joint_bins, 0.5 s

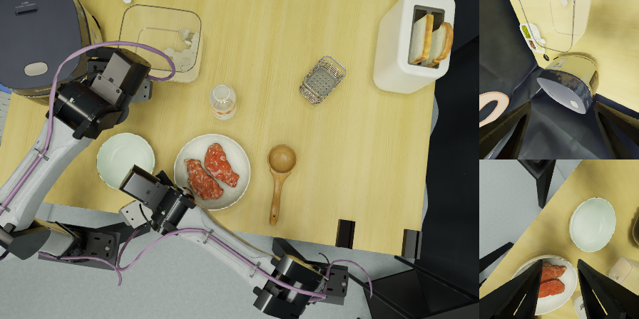R joints 67 110 91 -52 -5 -65, 163 96 133, 5 34 -94, 73 63 27, 50. L joints -27 104 107 -72 -41 67, 403 232 275, 54 47 -70, -82 9 -57, 89. Camera 186 -96 1052, 10 1 -100, 15 -99 0

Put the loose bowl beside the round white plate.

128 128 128 128 128 128 142 128 128 128 128 128 128 255
